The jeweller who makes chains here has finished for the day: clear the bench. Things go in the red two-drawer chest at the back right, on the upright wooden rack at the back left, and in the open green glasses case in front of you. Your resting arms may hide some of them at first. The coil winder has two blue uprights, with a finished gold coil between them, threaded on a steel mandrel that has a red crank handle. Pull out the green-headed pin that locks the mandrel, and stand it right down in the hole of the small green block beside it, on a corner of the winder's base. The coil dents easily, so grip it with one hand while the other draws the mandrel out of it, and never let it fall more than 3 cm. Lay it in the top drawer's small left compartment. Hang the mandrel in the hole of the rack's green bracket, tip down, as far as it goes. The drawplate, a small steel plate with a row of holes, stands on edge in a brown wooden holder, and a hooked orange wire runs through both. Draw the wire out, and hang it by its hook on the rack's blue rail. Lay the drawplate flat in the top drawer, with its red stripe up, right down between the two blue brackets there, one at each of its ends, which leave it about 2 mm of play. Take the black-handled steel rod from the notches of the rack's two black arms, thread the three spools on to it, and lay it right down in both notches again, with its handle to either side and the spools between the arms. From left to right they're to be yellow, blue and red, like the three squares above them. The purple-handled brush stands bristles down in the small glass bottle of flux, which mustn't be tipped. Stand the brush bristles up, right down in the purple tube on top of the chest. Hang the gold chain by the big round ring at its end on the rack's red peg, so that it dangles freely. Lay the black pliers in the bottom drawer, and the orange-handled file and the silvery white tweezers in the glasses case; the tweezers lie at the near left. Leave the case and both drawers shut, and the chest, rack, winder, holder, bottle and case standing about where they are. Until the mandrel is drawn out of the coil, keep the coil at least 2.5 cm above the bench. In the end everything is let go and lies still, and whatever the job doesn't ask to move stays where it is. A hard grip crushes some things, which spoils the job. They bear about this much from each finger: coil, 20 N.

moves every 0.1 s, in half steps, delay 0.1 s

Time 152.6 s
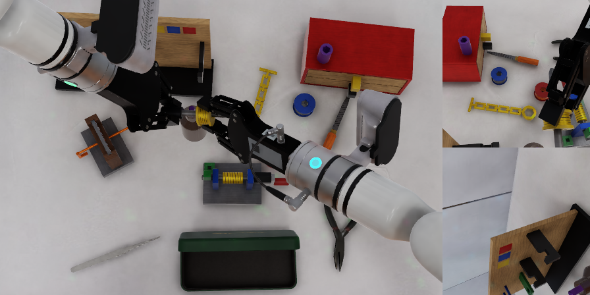C575 R493695316427541554513587452031e579650224 L483698315550587494489500401016e435624269

R490502501e509494511
R494500498e513492509
hold
hold
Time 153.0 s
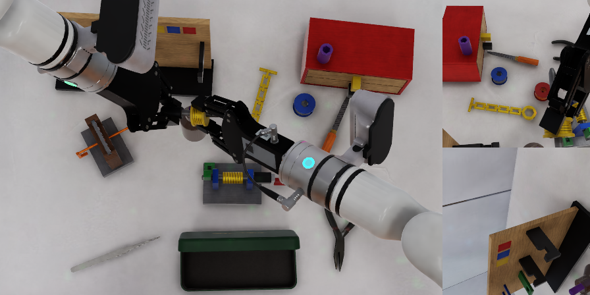C575 R491695315427541554513587452031e580650225 L483698315550587494489500401016e435624269

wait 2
R500500500500500500514
R500500500500500500510
R500500500500500500508
hold
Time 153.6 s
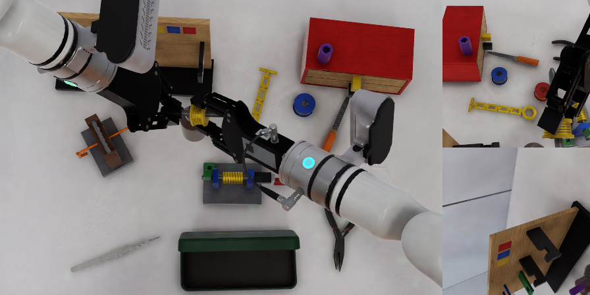C575 R491695315427541554513587452040e580650225 L483698315550587494489500401016e435624269

hold
hold
R513494491
R527486482
R536488477
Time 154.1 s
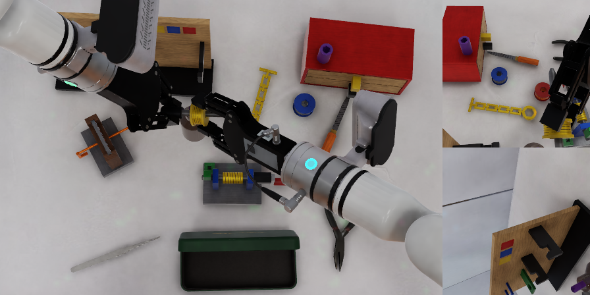C575 R494692313426540554512587453040e583649224 L483698315550587494489500401016e435624269

R536490477
R548502501495502484500
R562512524488504469500
R542504525498500474500
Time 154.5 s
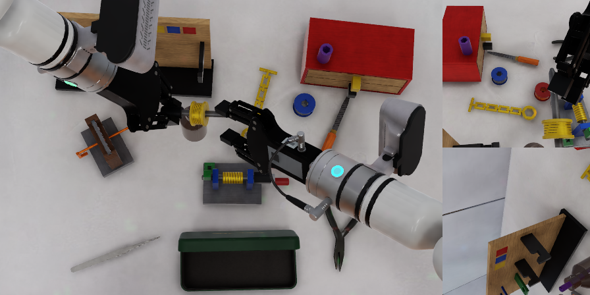C575 R503692314432551553520582447040e589645225 L483698315550587494489500401016e435624269

R540512525500498476500
R552530524490500471500
R544518525496502476500
R538524521496500478500
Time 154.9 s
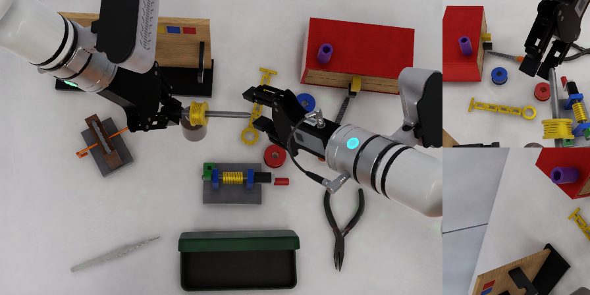C575 R512697318442563551533576444040e590641233 L483698315550587494489500401016e435624269

R546540523492500474500
R542530525494500476500
R536534522496498478500
R540544523494496476500
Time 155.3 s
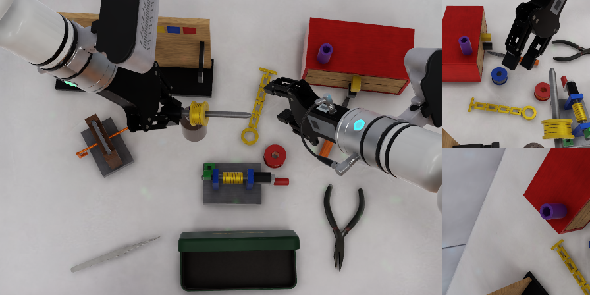C575 R520704323453574548545567441040e589639239 L483698315550587494489500401016e435624269

R542548521494498476500
R519522513497498488500e483500515
R513522507497498490500
R515528507497498490500
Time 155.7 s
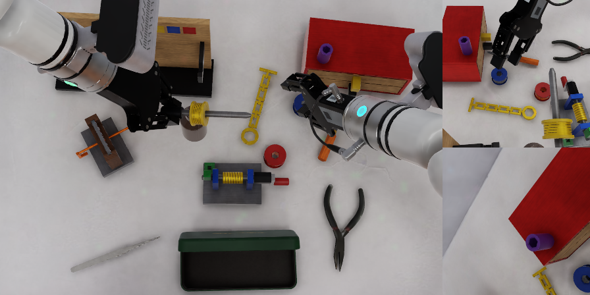C575 R525710326461580545553560440040e586637243 L483698315550587494489500401016e435624269

R517530507497498488500
R510522505497498490500
R506516504497498492500
R506516504498498494500
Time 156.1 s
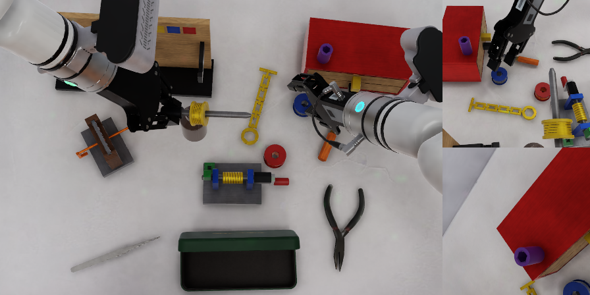C575 R528715327465583544557556440040e584636245 L483698315550587494489500401016e435624269

R506514502
R504512502500500496500
R504512502500500494500
R504512504
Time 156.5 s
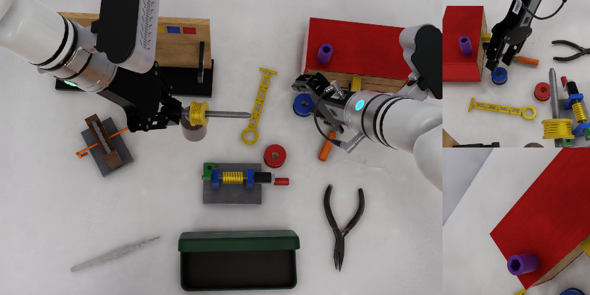C575 R529717328468584544559554440040e583636247 L483698315550587494489500401016e435624269

R502510502
R500506498511464481500
R496502498525428464500
R500496504529422460500
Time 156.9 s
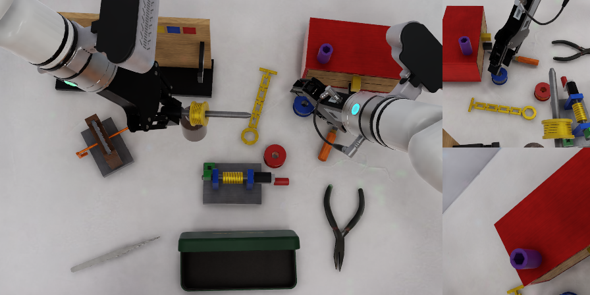C575 R529718328468585542580548464040e583634248 L483698315550587494489500401016e435624269

R506498504529424460500
R502498504531422460500e506490506
R502498504531420460500e504492506
R500500500529420460500
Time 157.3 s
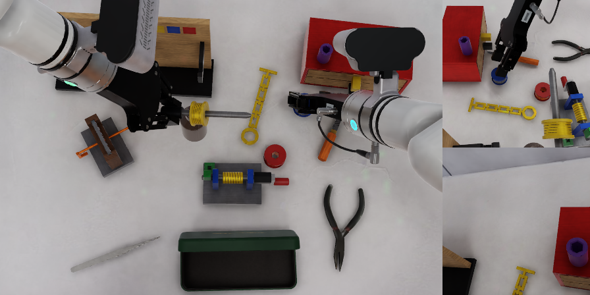C575 R529718328468585543592517535040e585630251 L483698315550587494489500401016e435624269

R504500500527422462500
R504498504517458479500
R504498504504494496500
hold
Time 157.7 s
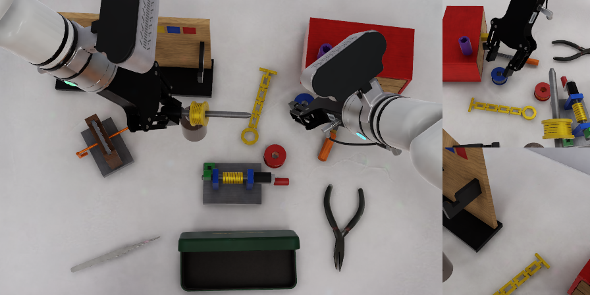C575 R529718328468585543581501559040e585629252 L483698315550587494489500401016e435624269

hold
hold
R500516502
R500526502
R496528498
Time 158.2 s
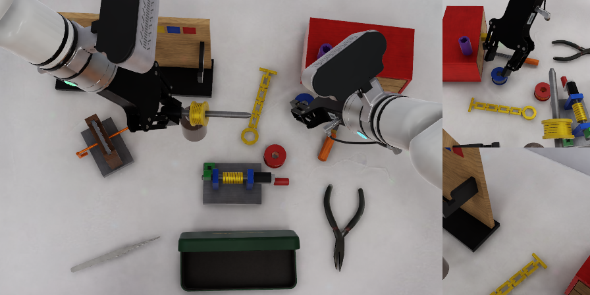C575 R530721329469585543581500559040e584629252 L483698315550587494489500401016e435624269

R492522499
R494518500
R492516501
R494514500
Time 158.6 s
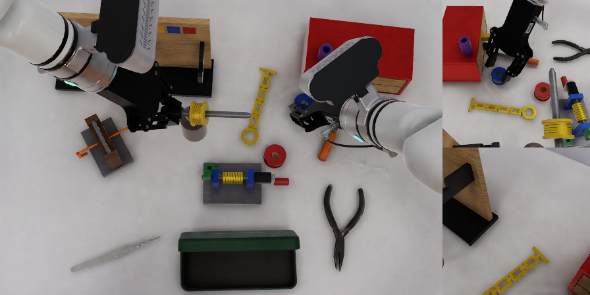C575 R530724329469585543581500559040e582631252 L483698315550587494489500401016e435624269

R494514498
R494514500
R494510500
R494502500
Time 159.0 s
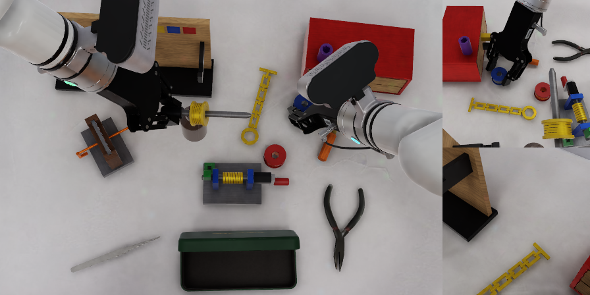C575 R530727329469585542581500559040e580632252 L483698315550587494489500401016e435624269

R496498500
hold
hold
R498500500500500500460
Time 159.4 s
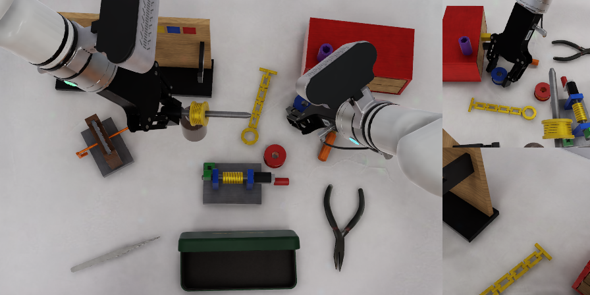C575 R529727329468585543581501559036e580632252 L483698315550587494489500401016e435624269

R498500500500500500460
R498500500500500500470
R498500498500500500470
R500500498500500500470
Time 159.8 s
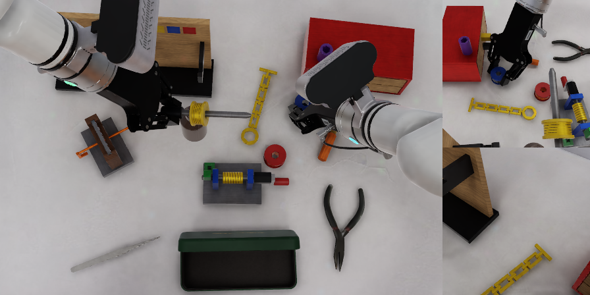C575 R529726329468585543581501559031e580632252 L483698315550587494489500401016e435624269

hold
hold
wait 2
R500470500
R500440498
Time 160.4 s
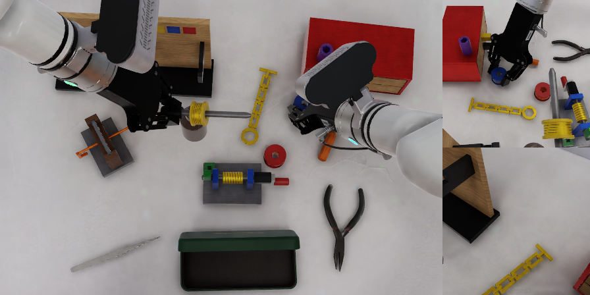C575 R528723328468585542581502558031e584631251 L483698315550587494489500401016e435624269

R495420480501504512490
R491418455498510522490
R490424439496514528490
R487426437496514530490
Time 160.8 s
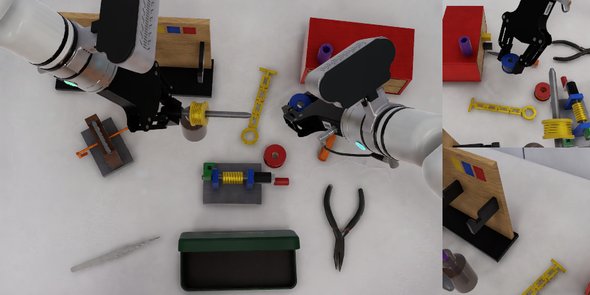C575 R524708320458580543583515554031e593629246 L483698315550587494489500401016e435624269

R487426433492514531490
R485426433492514531490e541516429
R493456462473542538490e508538439
R503494488449570544490
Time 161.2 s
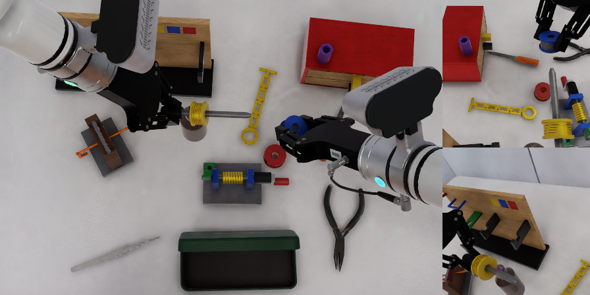C575 R521694309447572544584541535031e601632234 L483698315550587494489500401016e435624269

R500504496443576546490
R494502496445576546490
R494502496445576546490
R492500497445574546490
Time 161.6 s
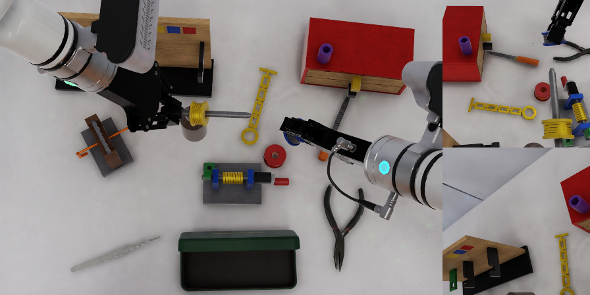C575 R522694309448573544564568464031e595640228 L483698315550587494489500401016e435624269

R494500496445574548490e444546478
R494500498445574548490e440544478
R478496504469538542490
R467486512496504532490
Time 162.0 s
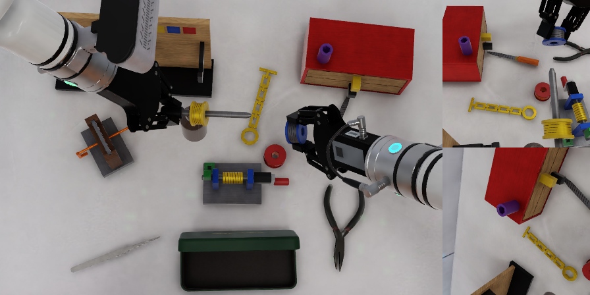C575 R520694309442569544515562423031e587647225 L483698315550587494489500401016e435624269

R479488514502500524490
R481492511501500516490
R479494510501498512490
R478492508503498512490
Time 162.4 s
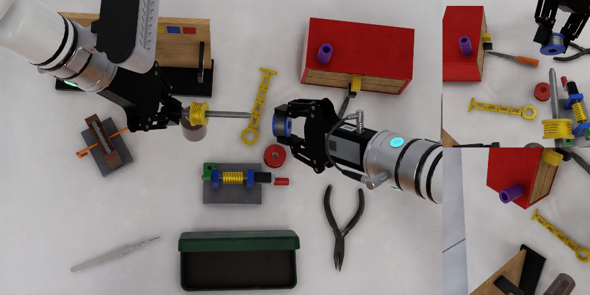C575 R516693311435562543510564424031e585648224 L483698315550587494489500401016e435624269

R482492507503500510490
R484496507501500508490e504496504
R484496507501500508490e505496508
R488494507501500508490
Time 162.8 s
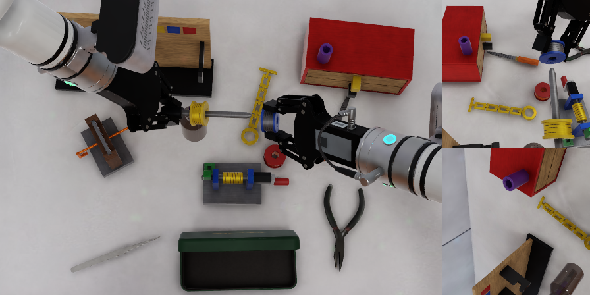C575 R513692312431558544507565424031e585648225 L483698315550587494489500401016e435624269

R490496507500500506490
R492496505
R494496504
R498496502
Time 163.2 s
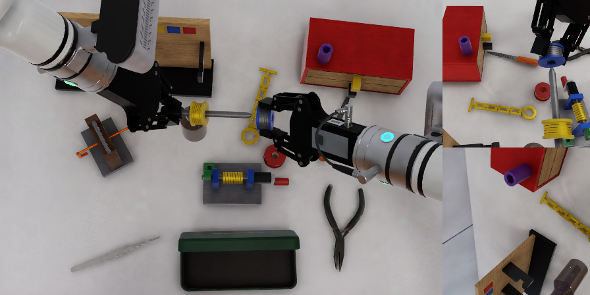C575 R512692313430556544506565424031e584648225 L483698315550587494489500401016e435624269

R498496502
R498496502
R498496502
hold
R492498503
R488498503500500498490
R480502501
R472506502
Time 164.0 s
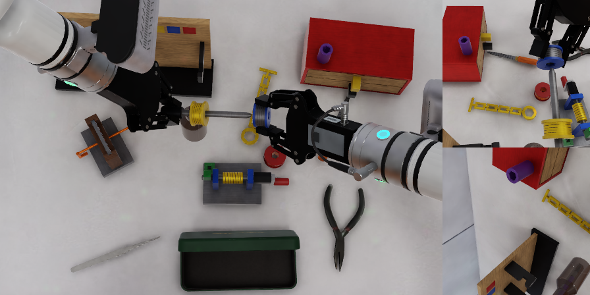C575 R510691314430557544505565424031e583648226 L483698315550587494489500401016e435624269

R462508503
R460508503
R462508503e497496514
R478506502e509492511
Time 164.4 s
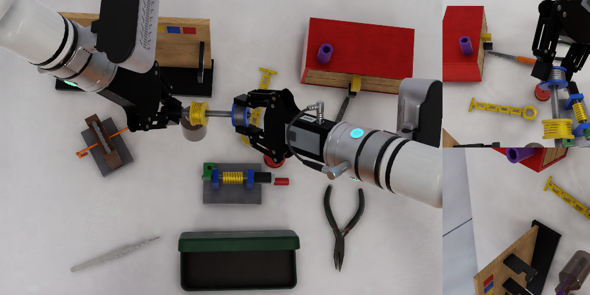C575 R502693314430557544506565424031e581648228 L483698315550587494489500401016e435624269

R488502503
R488504503
R484504501
R484504501
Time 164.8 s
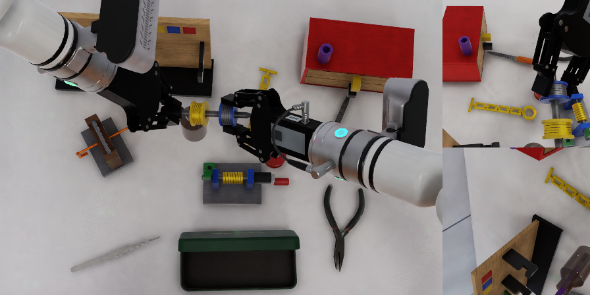C575 R500693314430557544506565424031e581648230 L483698315550587494489500401016e435624269

R484504501e507492512
R484504501e509492513
R490502503
R494502502
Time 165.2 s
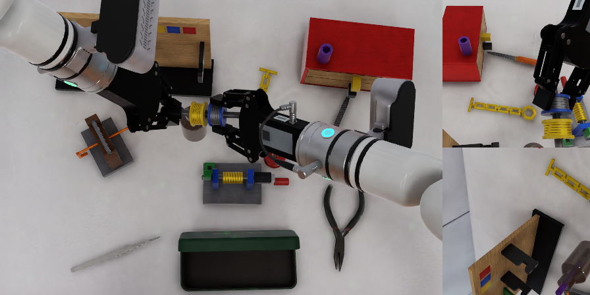C575 R497694315430557544506565424031e580647231 L483698315550587494489500401016e435624269

R496502500
hold
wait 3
R500502500500500500514
R500500500500500500510
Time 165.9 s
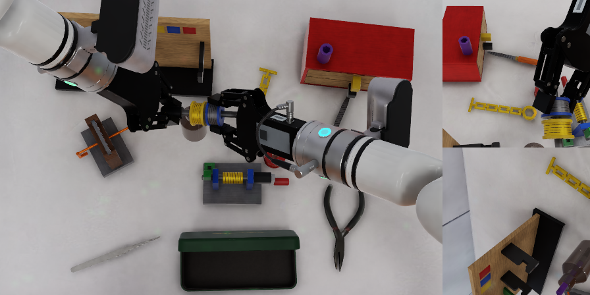C575 R496694315430557544506565425032e580647232 L483698316550587494489500401016e435624269

R500500500500500500508
hold
hold
hold
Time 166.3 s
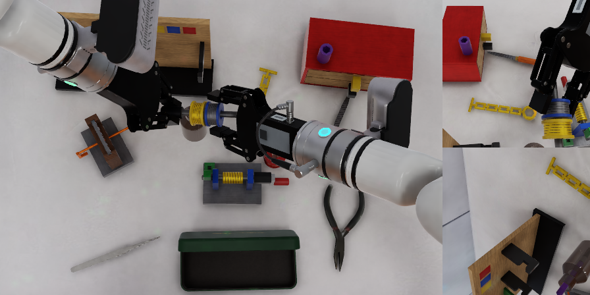C575 R496694315430557544506565425041e581647231 L483698316550587494489500401016e435624269

R511492491
R523482484
R535480483
R537480483
R553492480501500490500
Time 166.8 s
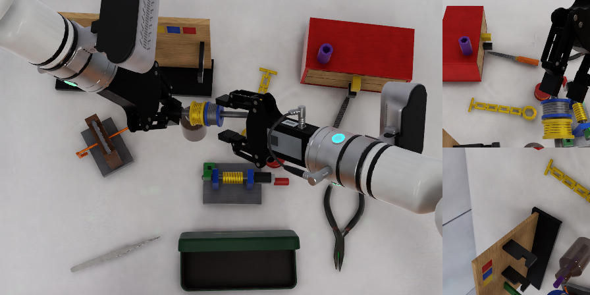C575 R502689311430557544507566425041e586646228 L483698316550587494489500401016e435624269

R569504477503498480500
R579512476502498474500
R551510484501498482500
R551510482501498482500
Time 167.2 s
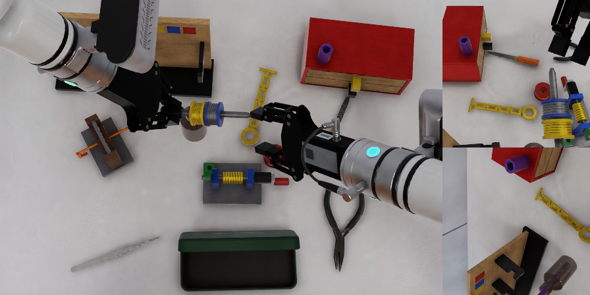C575 R513690306438565543517565426041e593643225 L483698316550587494489500401016e435624269

R562510475502496476500
R575512477502496472500
R573520477500496468500
R571526479499496464500
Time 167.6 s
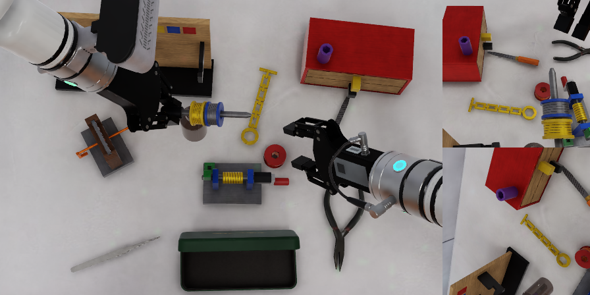C575 R525693302448575542529561427041e596641225 L483698316550587494489500401016e435624269

R553532486499496460500e493498519
R538536493499496460500e476506534
R506542502495498462500
R493546511495500462500
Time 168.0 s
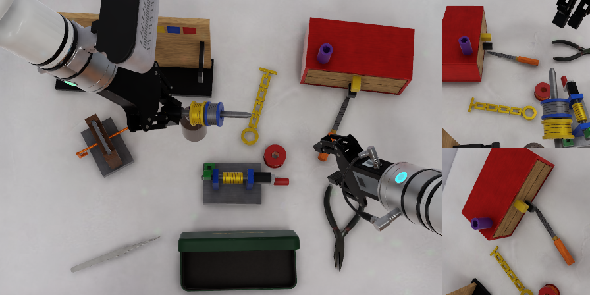C575 R533701300471587539546548425041e593640231 L483698316550587494489500401016e435624269

R469544520496498466500
R456544523496500472500
R455536521496500478500
R459530515497500482500
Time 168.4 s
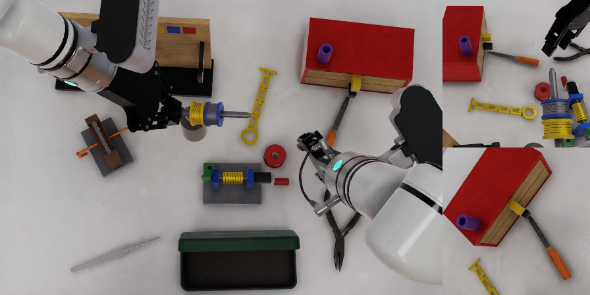C575 R527710304491593536554535424041e578641243 L483698316550587494489500401016e435624269

R467524514499500486500
R469518510499500490500
R479514510499502492500e466480531
R481512509500500494500e476476532
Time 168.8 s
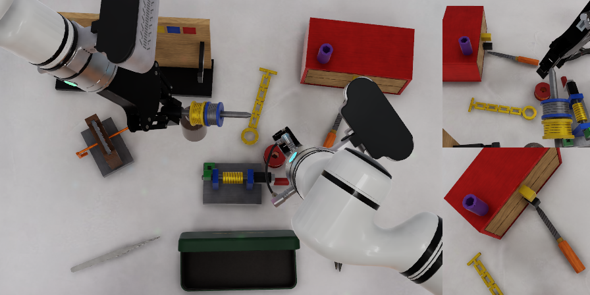C575 R521715306499594535556529423041e567639250 L483698316550587494489500401016e435624269

R487508511500498494500
R493506511500500494500
R488508505498502496500
R486508505498502496500
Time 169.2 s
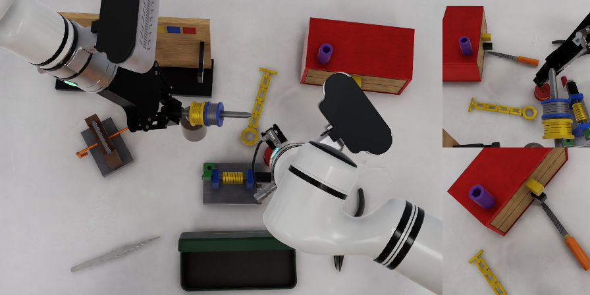C575 R520717308504594534557526422041e563636253 L483698316550587494489500401016e435624269

R486506503e483480519
R488504503e491478521
R500500506499456482500
R504498506498412466500
